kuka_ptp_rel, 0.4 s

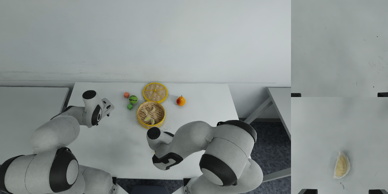R joints 30 -1 19 -165 -13 160 4, 223 -45 98, 3 -9 -99, 98 21 1, 51. L joints -11 -20 13 -159 7 139 -4, 372 313 212, 0 0 -100, 72 -69 0, 78. Camera -115 1 1185, 56 3 -83, 2 -100 -2

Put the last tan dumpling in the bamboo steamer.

R: PTP_REL {A1 3.62, A2 7.57, A3 -5.82, A4 2.80, A5 -10.35, A6 2.58, A7 14.12}
R: GRIP(52.4)
